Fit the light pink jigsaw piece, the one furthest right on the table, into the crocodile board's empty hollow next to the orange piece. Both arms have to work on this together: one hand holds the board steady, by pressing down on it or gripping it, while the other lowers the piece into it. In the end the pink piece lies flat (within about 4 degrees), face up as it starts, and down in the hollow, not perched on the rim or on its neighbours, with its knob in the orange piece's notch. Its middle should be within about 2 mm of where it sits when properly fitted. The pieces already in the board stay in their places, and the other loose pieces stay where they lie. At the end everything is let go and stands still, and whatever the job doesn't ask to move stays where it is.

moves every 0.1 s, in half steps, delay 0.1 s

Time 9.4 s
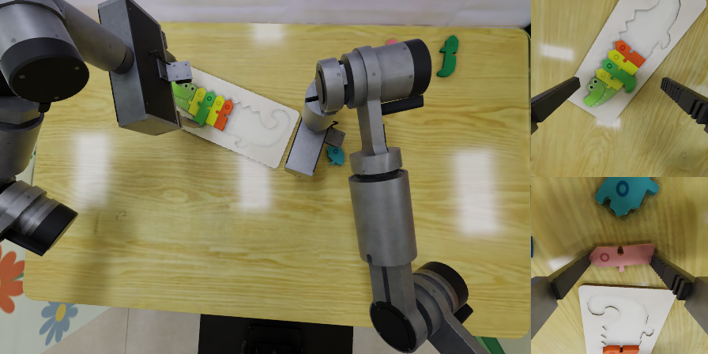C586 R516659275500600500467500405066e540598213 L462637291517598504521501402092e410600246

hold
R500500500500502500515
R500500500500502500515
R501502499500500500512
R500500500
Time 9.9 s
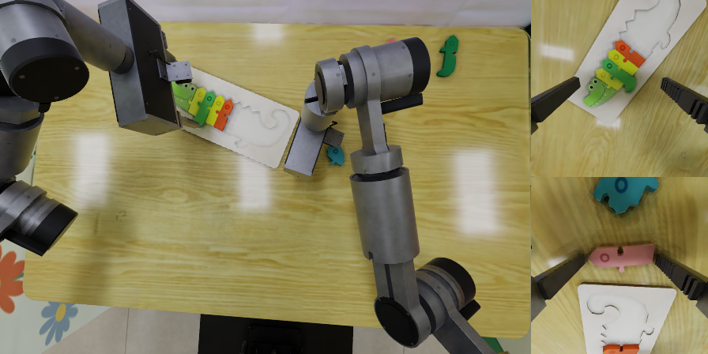C586 R516659274500600500467500406080e542599213 L462637291517598504521501402092e410600246

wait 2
R500498500
R500496500
R501490501 L508502497500502500500
R503484503 L518506495500506500500
R518480513502502507500e523512513 L536510490499512501500
R531478523505504513500e535522515 L550514486500514503500
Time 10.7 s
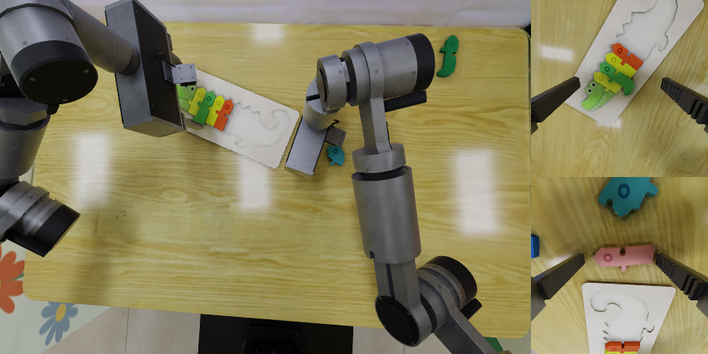C586 R517656276498600501466500406080e544600215 L466638289516599503517500401092e413599246

R556480540508508518500 L573518480501520501500
R569480549511510524500 L585522475500526503500
R583480557513512528500 L592522473500528503500
R585482558513514531500 L597522474500528503500
R576484553511512526500 L595522473500528503500
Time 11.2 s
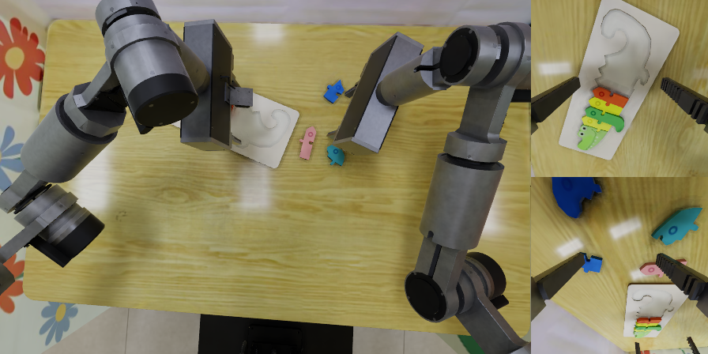C586 R535650289476596512458500409080e555606218 L488645283514599499494500400092e427596245

R570484551511510524500 L596522471500528503500
R548488536506508517500 L591522475500524503500
R531492523505506510500 L587522476500522503500
R513494509 L570520480501518501500
R504498501 L559516483501514501500
